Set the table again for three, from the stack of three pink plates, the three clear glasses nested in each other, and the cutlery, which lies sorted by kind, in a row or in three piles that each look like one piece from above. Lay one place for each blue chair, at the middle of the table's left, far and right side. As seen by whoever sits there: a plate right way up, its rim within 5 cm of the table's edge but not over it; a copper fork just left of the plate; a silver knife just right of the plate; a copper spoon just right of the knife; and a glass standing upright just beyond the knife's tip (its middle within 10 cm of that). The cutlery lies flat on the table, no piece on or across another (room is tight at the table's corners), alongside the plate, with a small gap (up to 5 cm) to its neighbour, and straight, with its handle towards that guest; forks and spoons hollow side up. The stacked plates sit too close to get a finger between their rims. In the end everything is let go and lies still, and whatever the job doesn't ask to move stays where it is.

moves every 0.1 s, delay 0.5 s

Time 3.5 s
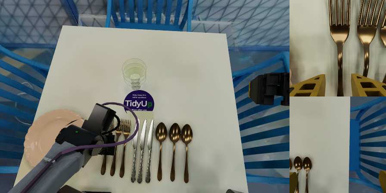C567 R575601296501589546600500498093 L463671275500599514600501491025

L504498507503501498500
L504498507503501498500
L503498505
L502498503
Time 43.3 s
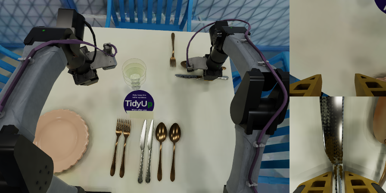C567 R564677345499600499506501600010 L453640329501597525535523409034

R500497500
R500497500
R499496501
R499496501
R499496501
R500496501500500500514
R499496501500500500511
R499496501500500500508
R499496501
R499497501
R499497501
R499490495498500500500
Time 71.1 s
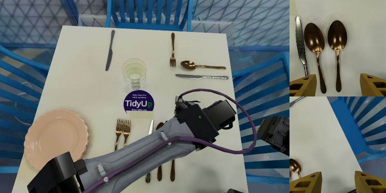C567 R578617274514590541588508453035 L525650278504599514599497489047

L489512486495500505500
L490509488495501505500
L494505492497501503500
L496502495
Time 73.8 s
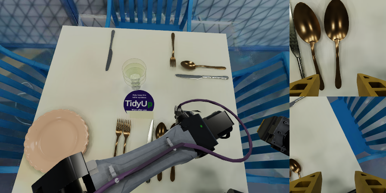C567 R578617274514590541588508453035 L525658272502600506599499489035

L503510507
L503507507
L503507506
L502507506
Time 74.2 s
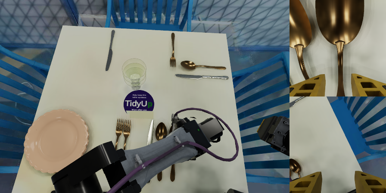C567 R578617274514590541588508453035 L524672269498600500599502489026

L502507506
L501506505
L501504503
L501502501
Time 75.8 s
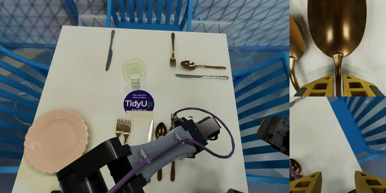C567 R578617274514590541588508453035 L524675271500600500600500490006

L490465496497498505495
L491448499498496504495
L483440515501485499495
L470438527503473496495
L449448539503461497495
L438461545503455497495
L430476543501453499495
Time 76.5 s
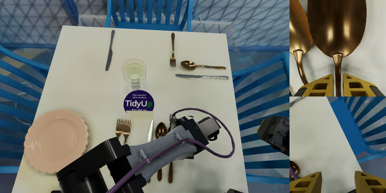C567 R578617274514590541588508453035 L522673270496600497599504490006

L426484538500452501495
L428486538500452501495
L431485538501453500495
L431486539502452500495
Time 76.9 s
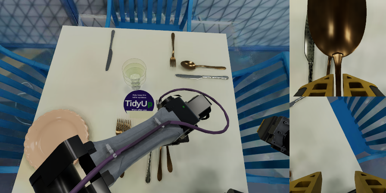C567 R578617274514590541588508453035 L513660280500600499599500516006

L432487540502452500495
L436492543503454499495
L440497548504456499495
L451512543504464500495
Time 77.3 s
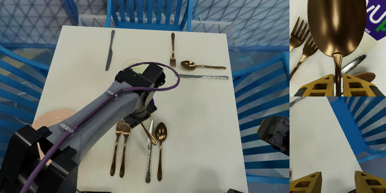C567 R578617274514590541588508453035 L489659296500600498578501563006

L462522539505471500495
L480527529505483500495
L492529522506491500495
L499526511504495500495
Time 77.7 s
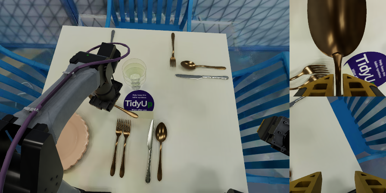C567 R578617274514590541588508453035 L465658309501600499538500592006

L500525501500497501495
L500515500500497501495
L500506503501497501495
L500499504502497501495
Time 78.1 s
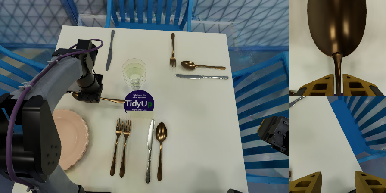C567 R578617274514590541588508453035 L452667317501600499512501599006

L500498504502497501495
L500498503
L500498502
L500498502
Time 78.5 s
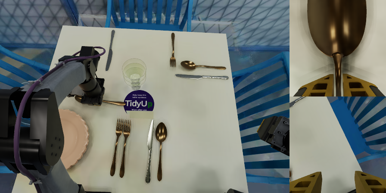C567 R578617274514590541588508453035 L452675317501600499511501599006

L500498502
L499498502
L499498502
L499498502
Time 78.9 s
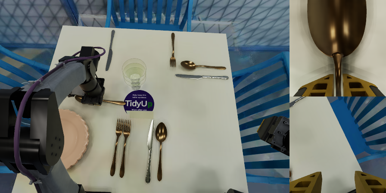C567 R578617274514590541588508453035 L452675317501600500510500600006

L499498502
L499498502
L499498501
L499498501
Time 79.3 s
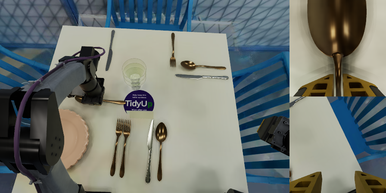C567 R578617274514590541588508453035 L452675317501600500508500600006

L500498501
L500498501
L500498501
L500498501500501499514
L500498501500501499511
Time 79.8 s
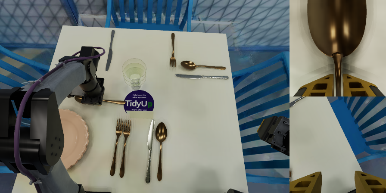C567 R578617274514590541588508453035 L452675317500600500508500600006

L501498501500501499508
hold
hold
hold
L500493495497500500500
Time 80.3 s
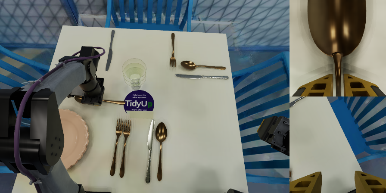C567 R578617274514590541588508453035 L452675317500600500508500600012

L500487490495501500500
L501473496498502499512
L502461503502504499512
L492451514519509497500
L482444522535514494500
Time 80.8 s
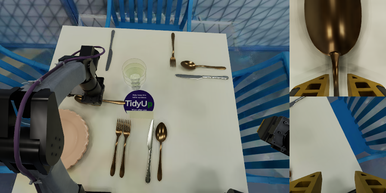C567 R578617274514590541588508453035 L452675318500600500508500600016

L461452512549517493483
L446463507558519492483
L445488497551516494486
L452501498545514496494
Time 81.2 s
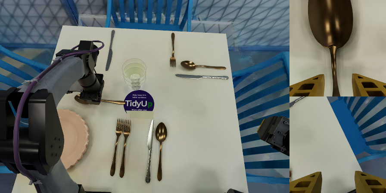C567 R578617274514590541588508453035 L452669319500600501510499600028

L473512504532511498494
L488520505521508499500
L499517507513506500500
L503520503507505499500
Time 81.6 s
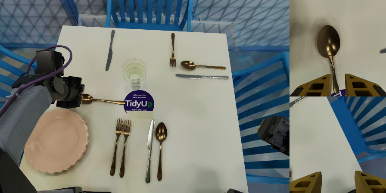C567 R578617274514590541588508453035 L437658315508592538516462591009

L503514502505503499500
L502507503505502499500
L501502504506502499500
L502503502505502499500
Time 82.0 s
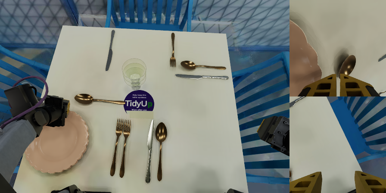C567 R578617274514590541588508453035 L426666309512582556516443580000

L502504501504502499500
L503504501504502499500
L502503502503502499500
L502502501
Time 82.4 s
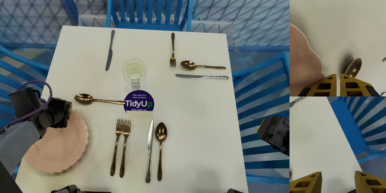C567 R578617274514590541588508453035 L426669309513581557517441579000

L501501501
L501501499
L501502499
L500502498
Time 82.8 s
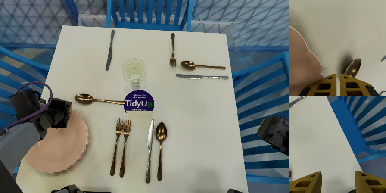C567 R578617274514590541588508453035 L426670310514579559518439577000

L500501498
L500501499
L500501498
L500501498
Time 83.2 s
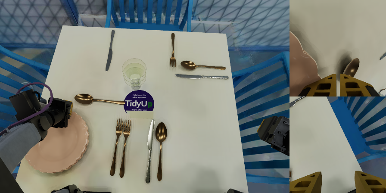C567 R578617274514590541588508453035 L427670310515578561518438576000

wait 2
L499502493
L498502487499502500500
L496503481
L495502478
L496504474
L497506473
L498507472
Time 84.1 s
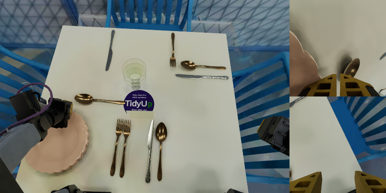C567 R578617274514590541588508453035 L426670310516578561518437576000

L499507472497501501500
L501509468495501500500
L503511465493501498500
L505501462491501496500
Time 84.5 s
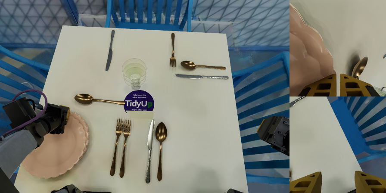C567 R578617274514590541588508453035 L424671305516577562519436575000

L509490460490500494500
L512476463490502495500
L513465469493504496500
L508455469497508498514
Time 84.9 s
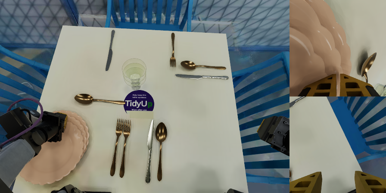C567 R578617274514590541588508453035 L422672299516576563520435574000

L503448465501510501508
L498457448502512502517
L499468434502514503511
L496478426500512502520
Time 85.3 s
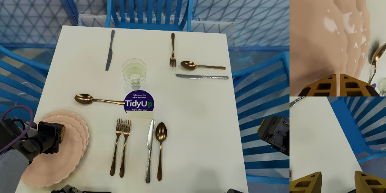C567 R578617274514590541588508453035 L424670287519581556516441579000

L496481426501513503513
L492484432502511503509
L490490436501509502500
L493493453500506501500
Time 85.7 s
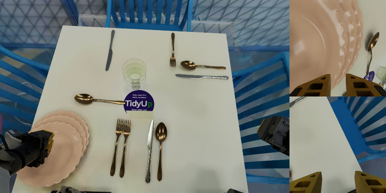C567 R578617274514590541588508453035 L419658275517581556520442579017

L495493468500502499500
L500491485500503499500
L503491494500503498500
L505490498499503498500
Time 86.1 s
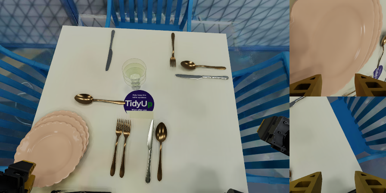C567 R578617274514590541588508453035 L411655250513582556517442580035

L506491500499502497500
L505491500500501497500
L505490500500501497500
L505492500
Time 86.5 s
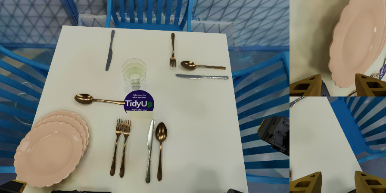C567 R578617274514590541588508453035 L408656239512582557518442580035

L505494501
L504497501
L502498500
hold
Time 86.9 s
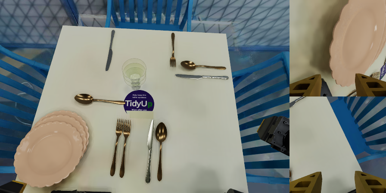C567 R578617274514590541588508453035 L408655239512582556519442579035

hold
hold
hold
L497504501506502503500
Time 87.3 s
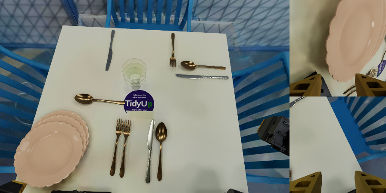C567 R578617274514590541588508453035 L409654239515581557518442579035

L495507501512505505500
L494518500521503501500
L493528500528500498500
L495528506524498497500
L497525513516496499500
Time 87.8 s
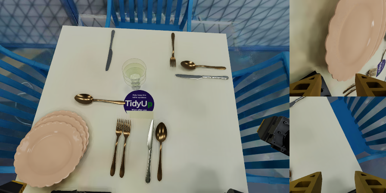C567 R578617274514590541588508453035 L409654239515581557518441579035

L500517520508497501500
L502514522505497500500
L505511523505498499500
L507510521504498498500
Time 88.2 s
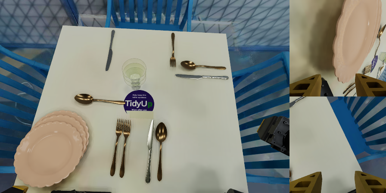C567 R578617274514590541588508453035 L409659237520569570515428567035

L505507516504498498478
L502504511503497499478
L500503508503496499489
L501502508503496499500
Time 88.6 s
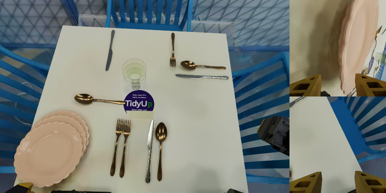C567 R578617274514590541588508453035 L409664241520564574515423562035

L502502508503497498500
L503502508503497498500
L505493509503497496494
L507484509503497495494
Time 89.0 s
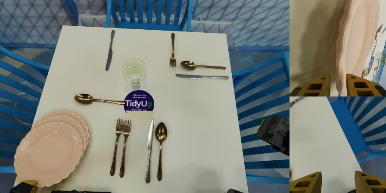C567 R578617274514590541588508453035 L410666243521563575516422561014

L506472509502498495500
L507462510502499496500
L504462508501500498492
L500466506501500500493
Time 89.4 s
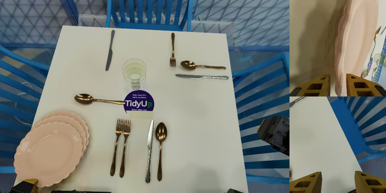C567 R578617274514590541588508453035 L411666244520562576514421560012

L499478503500500500495
L500486501
L501490501
L501490501
